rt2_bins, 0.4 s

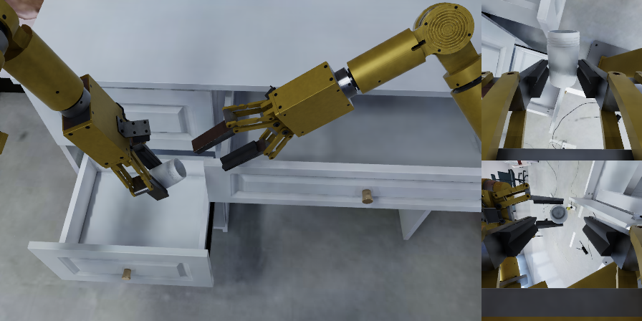R 393 48 57, -22 82 -52, 16 -50 -85, 66. L 373 140 8, 8 -29 -95, -96 -28 0, 40. Camera 9 -16 649, 54 3 -84, 5 -100 0

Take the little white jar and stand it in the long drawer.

0 128 131 129 130 128 128 68 128 127 129 127 128 128 255
